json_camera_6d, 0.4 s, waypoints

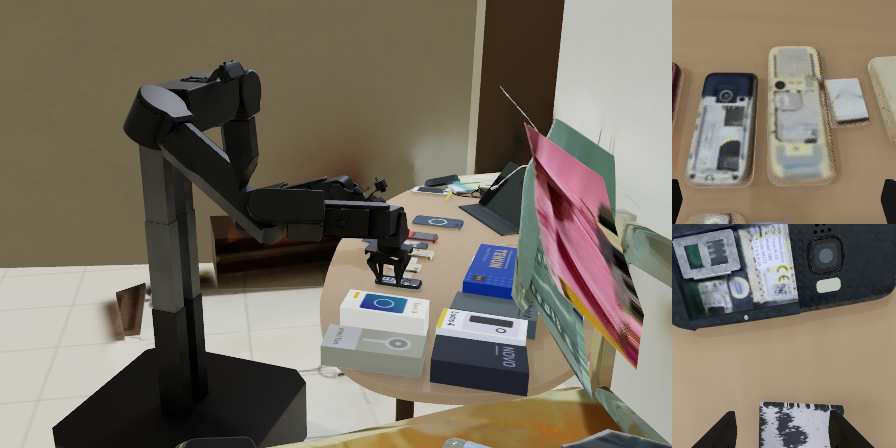R 130 137 1801, 4 91 42, 89 16 -42, 45. L 137 13 2084, 73 68 -7, -37 30 -88, 99. Camera 790, 0 -94 -34
{"right": {"position": [0.130, 0.137, 1.801], "rotation": [0.447, -0.392, 0.805, 0.894, 0.158, -0.419], "gripper": 0.045}, "left": {"position": [0.137, 0.013, 2.084], "rotation": [0.579, -0.666, -0.470, -0.370, 0.299, -0.880], "gripper": 0.099}}

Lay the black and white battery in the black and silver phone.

{"right": {"position": [0.126, 0.155, 1.775], "rotation": [0.486, -0.392, 0.781, 0.872, 0.169, -0.459], "gripper": 0.079}, "left": {"position": [0.137, 0.011, 2.085], "rotation": [0.579, -0.667, -0.470, -0.370, 0.299, -0.880], "gripper": 0.099}}
